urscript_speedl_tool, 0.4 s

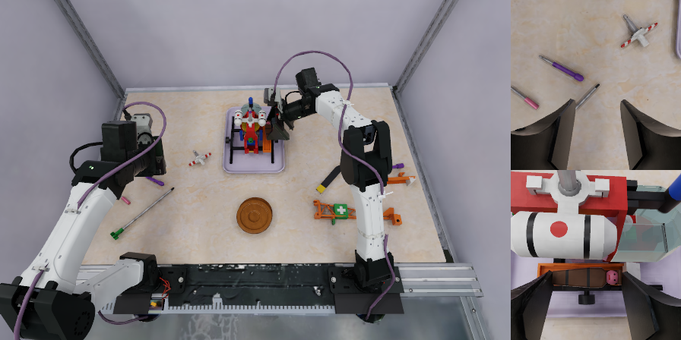R 28 752 589, -86 50 2, 0 -4 100, 73. L -305 669 403, -1 71 71, 100 1 1, 49. Camera 855, -2 87 49, 100 2 0

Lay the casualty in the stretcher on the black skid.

speedl(in_tool([-0.004, 0.000, 0.003, -0.01, 0.00, 0.00]), a=5) # right
rq_move(162) # right
speedl(in_tool([0.000, 0.000, 0.000, 0.00, 0.00, 0.00]), a=5) # left
rq_move(112) # left
